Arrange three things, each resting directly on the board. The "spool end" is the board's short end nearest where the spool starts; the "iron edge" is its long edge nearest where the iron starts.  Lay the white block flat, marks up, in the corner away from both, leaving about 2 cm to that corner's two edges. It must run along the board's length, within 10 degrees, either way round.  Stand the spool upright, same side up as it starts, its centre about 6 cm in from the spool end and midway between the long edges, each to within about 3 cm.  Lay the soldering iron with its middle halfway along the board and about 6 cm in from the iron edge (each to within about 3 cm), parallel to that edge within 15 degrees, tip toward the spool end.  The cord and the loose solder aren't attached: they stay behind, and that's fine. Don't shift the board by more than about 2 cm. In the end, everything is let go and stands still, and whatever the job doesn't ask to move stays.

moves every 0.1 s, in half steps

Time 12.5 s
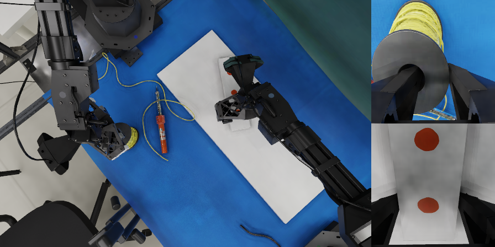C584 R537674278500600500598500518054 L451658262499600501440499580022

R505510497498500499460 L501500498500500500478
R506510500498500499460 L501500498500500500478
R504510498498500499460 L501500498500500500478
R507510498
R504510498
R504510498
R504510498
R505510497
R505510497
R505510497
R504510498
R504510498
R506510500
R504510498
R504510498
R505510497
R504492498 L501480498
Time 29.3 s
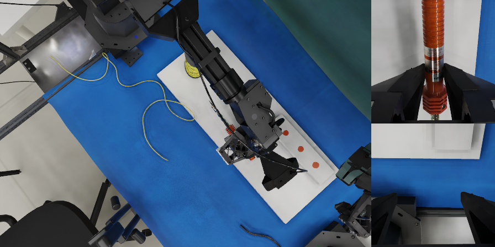C584 R594643225501600498575501566064 L536666257497600502421498438015

L527516494495490496490
L521500494495492496490
L520496496494494495490
L517496499495496496490
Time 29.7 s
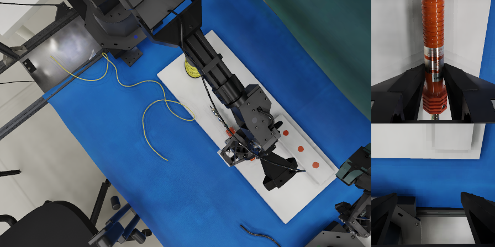C584 R594643225501600498575501566064 L537670256497600501423499436015

L517498499495498496490
L514498502
L514498502
L513500503
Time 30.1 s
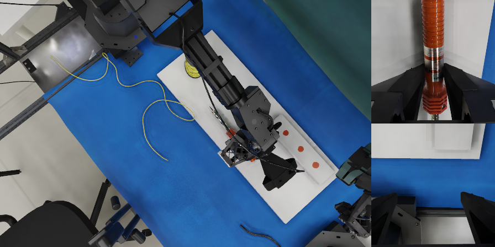C584 R594643225501600498575501566064 L537672256498600501423499436015

L510502504
L509500505
L510496504
L510496504
L509496505
L509496505
L509496505
L509496505
L509496505
L509496505
L509496505
L509496505
L510496506
L509496505
L509496505
L509492505498498499526
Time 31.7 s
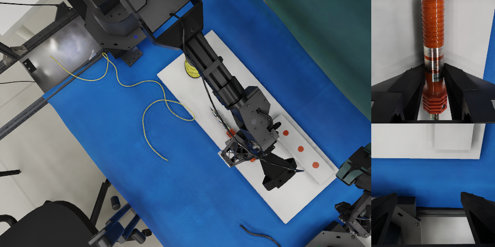C584 R594643225501600498575501566064 L537672256498600500423499436017

L509488505498498499526
L510488506498498499522
L509486505497498497506
L510486504
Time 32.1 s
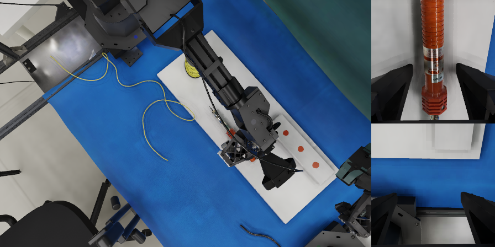C584 R594643225501600498575501566064 L537673256498600501423499436041

L512486505
L511484502
L510484504
L511466502
L513450503
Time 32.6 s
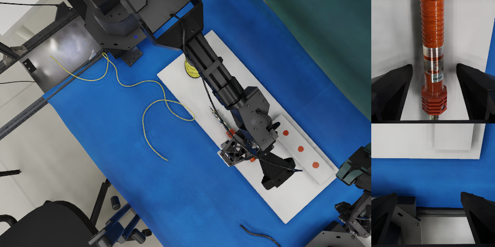C584 R594643225501600498575501566064 L537673256497600501423498436041

L510414498
L506382490495498496500
L477364472492498493500
L448366460491498492500
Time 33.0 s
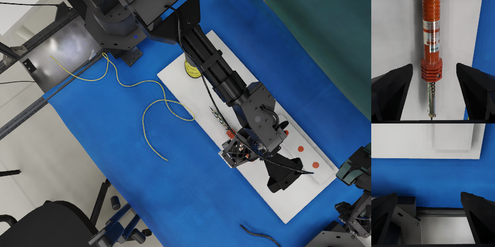C584 R594643225501600498575501566064 L534661256495600503425499434041

L429392451492502493500
L423414452492504493500
L428432458494502495500
L456448478494500495500
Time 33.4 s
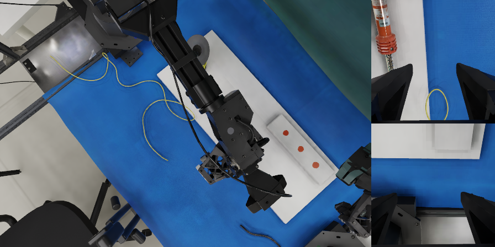C584 R594643225501600498575501566064 L521651248497600502424499435041

L459452480494500495500
L458454482495498496500
L456452480495500496500
L456454480495502496500
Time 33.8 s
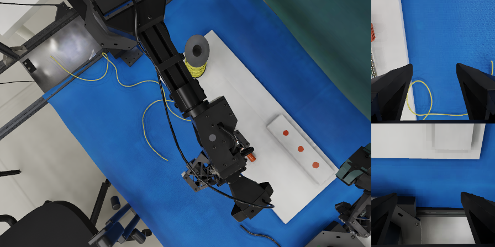C584 R594643225501600498575501566064 L513649245497600502424499435041

L465458483493502496500
L475460489494500495500
L482462493495500496500
L485464493495500496500
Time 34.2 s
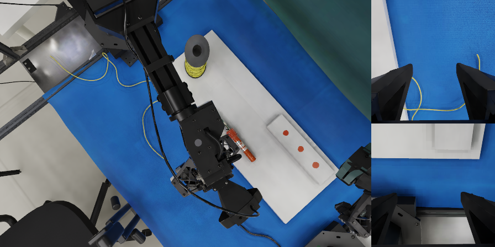C584 R594643225501600498575501566064 L508647243497600503424499435041

L488464492494500498500
L488462490493500496500
L488462490493500496500
L488462490493500496500
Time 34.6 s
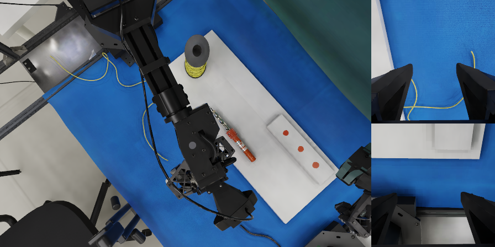C584 R594643225501600498575501566064 L506647242496600503424499435041

L492462493493500496500
L500462494493500496500
L503464497493500496500
L504466495494500495500
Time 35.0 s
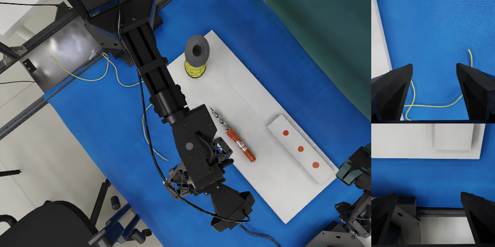C584 R594643225501600498575501566064 L505646242496600503424499435041

L501466496493500496500
L502466494493500496500
L502466494493500496500
L502466494493500496500
L502466494493500496500
L502466494493500496500
L502472494493500496500
L501476496493500496500
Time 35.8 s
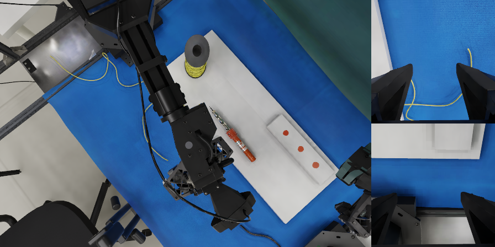C584 R594643225501600498575501566064 L505645242497600502424499435041

L501474496493500496500
L501478498
L501482498
L501480498
L501484498
L501484498
L501482498
L500484500
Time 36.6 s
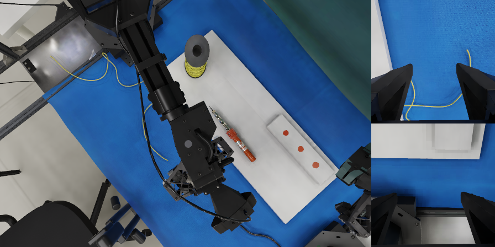C584 R594643225501600498575501566064 L505644241498600501424499435041

L501484498
L500486500
L500488500
L500488500
L500488500
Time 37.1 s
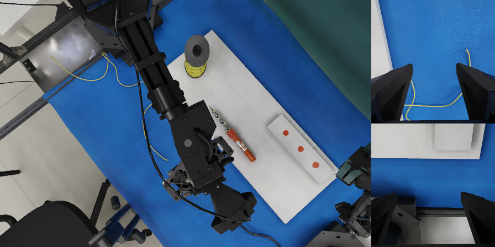C584 R594643225501600498575501566064 L505643241498600500424499435041

L500490500
L500490500
L500494500
hold
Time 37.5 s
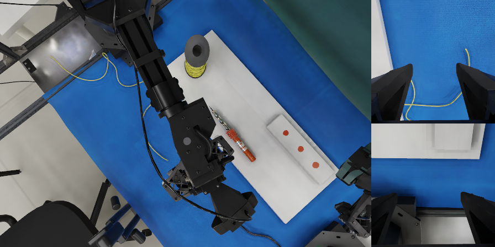C584 R594643225501600498575501566064 L505642241498600499424498435041

hold
hold
hold
hold
